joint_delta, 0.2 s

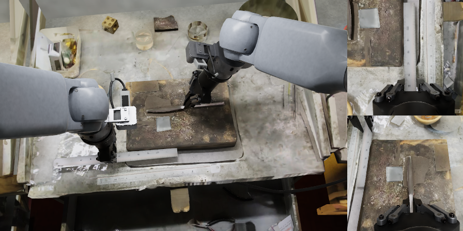R joints -140 -72 77 67 67 -12 -51, 557 -16 48, -4 41 -91, 100 8 -1, 9. L joints 116 74 -48 -104 -82 23 22, 422 175 34, -1 0 -100, -100 -7 1, 26. Camera 152 -8 843, 43 3 -90, -2 -100 -4

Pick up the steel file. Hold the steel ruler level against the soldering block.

R495501500499497501503491 L499499499500500500499474
